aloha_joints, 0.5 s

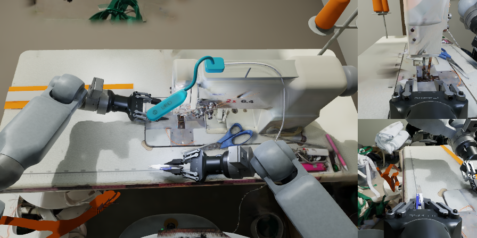R joints -81 61 9 108 -6 -8 -59, 269 19 41, 11 86 -49, 99 -12 1, 16. L joints 41 -59 10 -60 -22 -14 70, 455 17 32, -4 -94 -34, -100 4 -1, 48. Camera 99 26 756, 41 -6 -91, -5 -100 5
[0.723, -1.025, 0.170, -1.053, -0.381, -0.239, 1.227, 0.47, -1.414, 1.065, 0.163, 1.880, -0.099, -0.147, -1.025, 0.16]

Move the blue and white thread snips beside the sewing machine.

[0.704, -1.016, 0.218, -1.048, -0.407, -0.247, 1.212, 0.47, -1.332, 1.242, 0.015, 1.783, -0.237, -0.192, -0.970, 0.01]
